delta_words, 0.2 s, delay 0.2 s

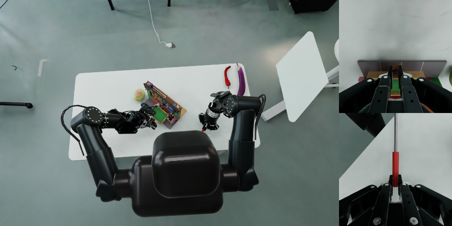R 202 1135 282, -14 95 -29, -73 10 68, 12. L -114 1136 328, 26 92 28, -75 1 66, 12. Camera 1214, -1 95 31, 100 1 0

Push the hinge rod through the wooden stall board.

R left 6 up 1 near 11 tipnear 3 cw 17 tipright 1 close 12 L right 0 tipaway 0 close 12
